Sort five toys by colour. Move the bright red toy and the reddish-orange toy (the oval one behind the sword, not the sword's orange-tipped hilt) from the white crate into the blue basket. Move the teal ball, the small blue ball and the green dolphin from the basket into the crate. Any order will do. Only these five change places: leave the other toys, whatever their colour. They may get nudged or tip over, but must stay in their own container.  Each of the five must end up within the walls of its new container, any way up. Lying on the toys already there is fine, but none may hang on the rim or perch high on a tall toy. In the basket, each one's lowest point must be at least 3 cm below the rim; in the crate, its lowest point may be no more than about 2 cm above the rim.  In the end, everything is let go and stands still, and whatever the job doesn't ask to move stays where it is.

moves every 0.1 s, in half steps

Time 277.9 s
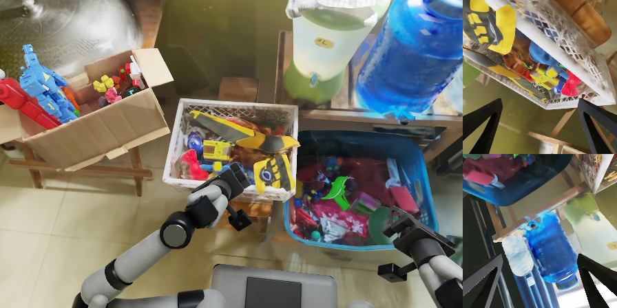C566 R586690292509562578419459542089e607718194 L480706323506582557416535459089e408695243

R501500502501500502500e500500500
R501498504500500508500e501504502
R505494509503500518500e501506504
R508490514505500530500e499510504
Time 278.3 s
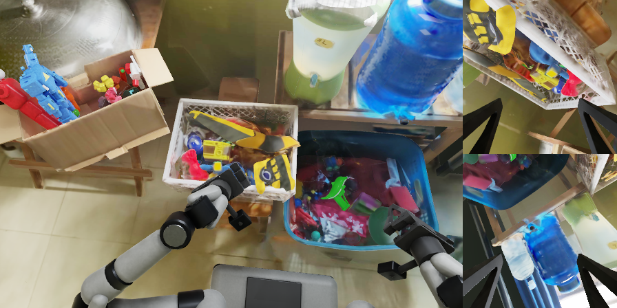C566 R586690293504562578422454541089e607718195 L480706323506582557416535459089e408695243

R516480518508502539500e500512506
R522476523510502547500e498516509
R527474527512502553500e499518511
R536472531512504561500e500522513
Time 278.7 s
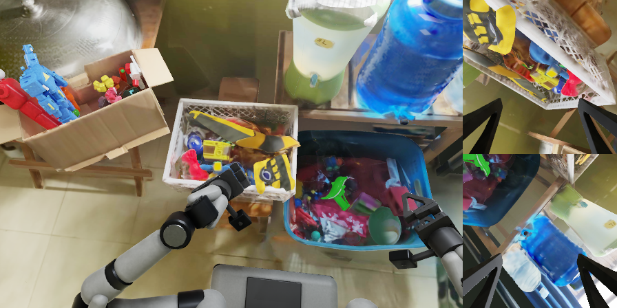C566 R590687299485556582443428539089e607721197 L480706323506582557416535459089e408695243

R548470534512508567500e498524515
R560472538513510571500e497526518
R572478543516512574500e498528520
R585488547516514579500e496530520
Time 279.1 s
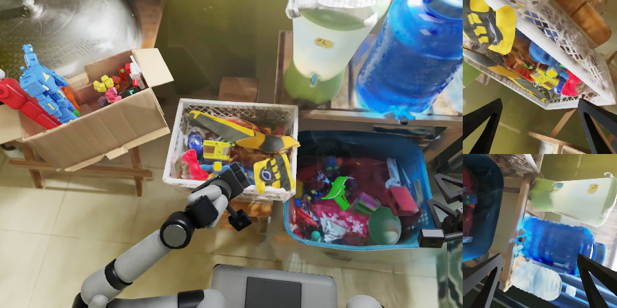C566 R603684308468537587489407535089e607726200 L480706323506582557416535459089e408695243

R595502551512516582500e495530525
R603520557509520583500e494532529
R606542560507522584500e492534530
R605564562503524585500e491534532
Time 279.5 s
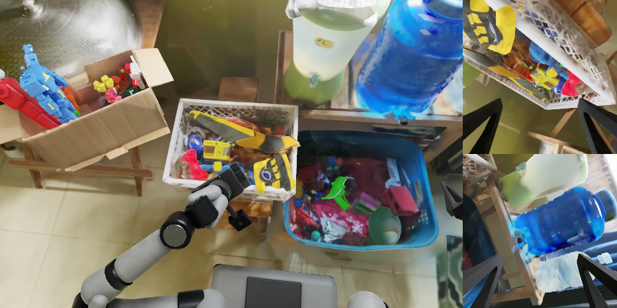C566 R624691321467513594548417528089e606732206 L480706323506582557416535459089e408695243

R598592567496526583500e488534535
R582618571491526580500e486532538
R559640572486526577500e485532540
R534662571479524575500e483530541
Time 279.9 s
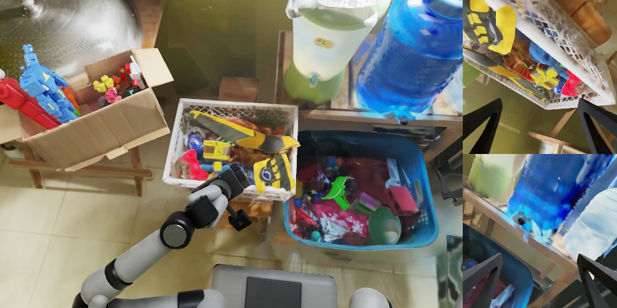C566 R639720336481509598589459521089e604738213 L480706323506582557416535459089e408695243

R503676570473522571500e482528543
R472686565467518564500e480526544
R440688556463514557500e480524544
R414684547459510550500e478520544
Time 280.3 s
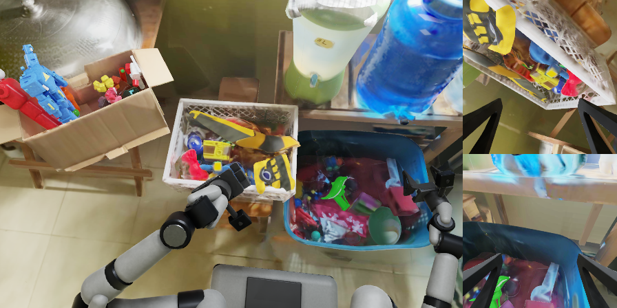C566 R631761347486528595599505513089e600743221 L480706323506582557416535459089e408695243

R389674534457506544500e478518544
R370660521455500539500e478516544
R360646507455496532500e477514542
R354628494455494524500e477510540
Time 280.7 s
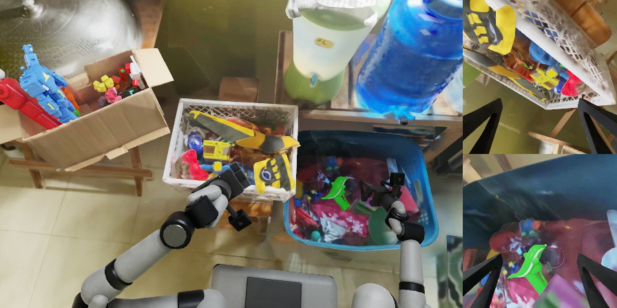C566 R605796348476555580594532506089e596746229 L480706323506582557416535459089e408695243

R354610482458490519500e478508538
R360590473461486516500e479506536
R372576466466486510500e481504533
R385560464468486505500e482502529
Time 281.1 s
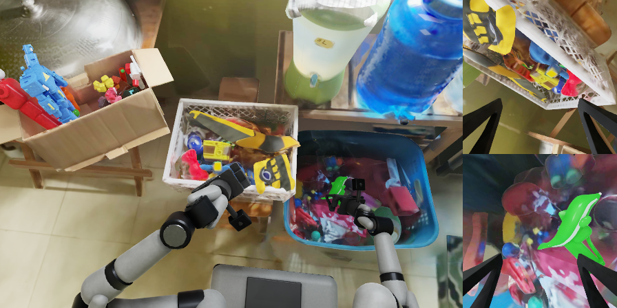C566 R578816340465573559591541504089e592747235 L480706323506582557416535459089e408695243

R399548464472484504500e483502528
R419534468478486503500e486500523
R436524475484490501500e489500518
R451516482488492502500e491500513
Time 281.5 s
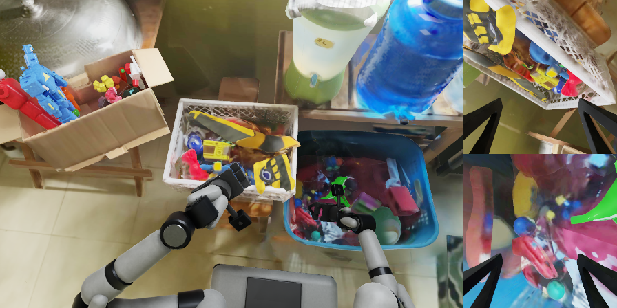C566 R563824333460581543590542505089e590748238 L480706323506582557416535459089e408695243

R468506491492494502500e495500510
R484498501e497500505
R491496505
R491496505
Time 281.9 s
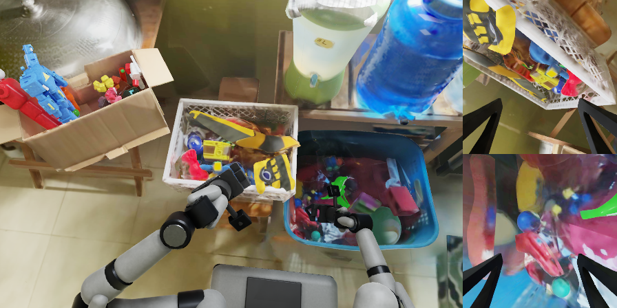C566 R561825332459582540590543506089e589748239 L480706323506582557416535459089e408695243

R490498503
R490498503
R490498503
R492498502
R497498503
hold
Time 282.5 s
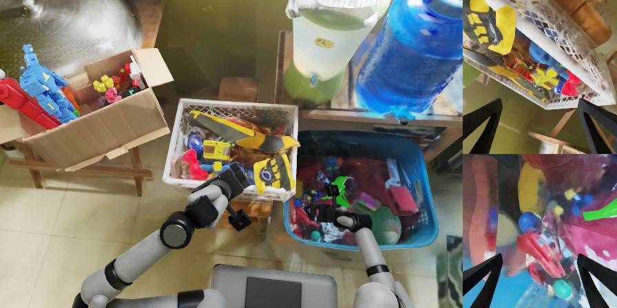C566 R560825332459582540590543506089e589748240 L480706323506582557416535459089e408695243

hold
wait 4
R495504504502502499500
R490508507501502498500
R477518515500504492495
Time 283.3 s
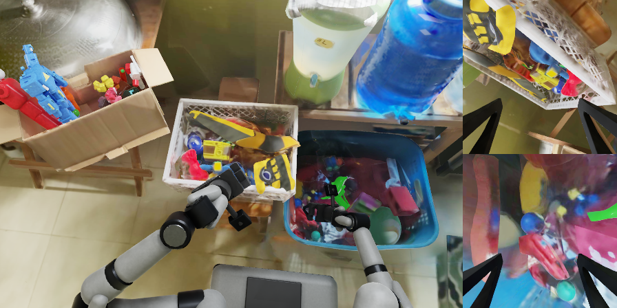C566 R558826333459582540590543504088e587748241 L480706323506582557416535459089e408695243

R470526524500506487495
R463526536502508487490
R462528539504508486490
R469530536503506489490
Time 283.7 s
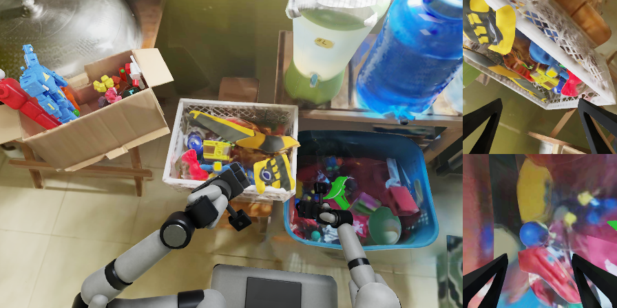C566 R552833338469586541594534499074e579751247 L480706323506582557416535459089e408695243

R476532530502504493490
R484530524503502497490
R485530519504500501490e468500524
R488528516502498501494
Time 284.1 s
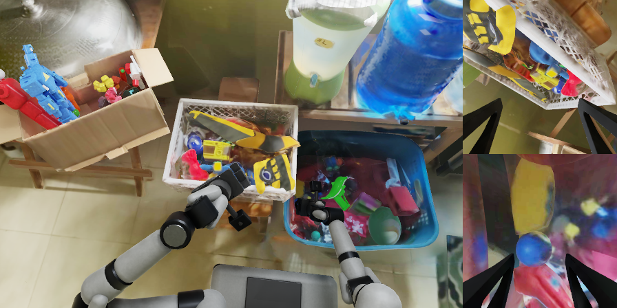C566 R551840341473587542595531498059e573750253 L480706323506582557416535459089e408695243

R488526514
R487516512
R488506514
R495504510
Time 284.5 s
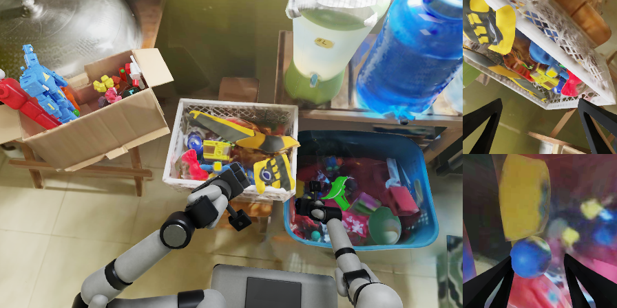C566 R551843343473587542595530498057e570749257 L480706323506582557416535459089e408695243

R500504508
R500504506503500503495
R497504503502500501495
R496504499502500501490
